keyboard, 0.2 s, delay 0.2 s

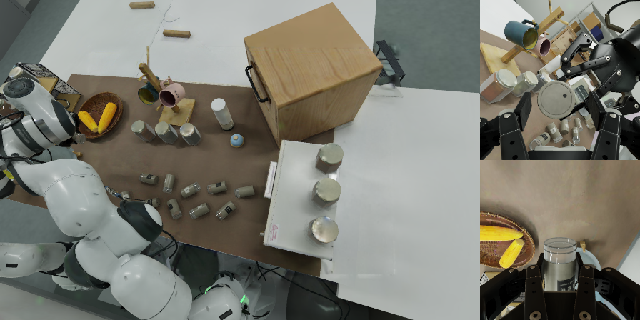R -783 678 402, -41 91 6, -16 0 -99, 40. L -820 660 403, 93 8 35, 28 -77 -57, 68. Camera 936, -16 92 36, 98 17 0

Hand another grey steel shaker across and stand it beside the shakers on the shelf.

R> a1 w1 x40 L> d1 s1 x67
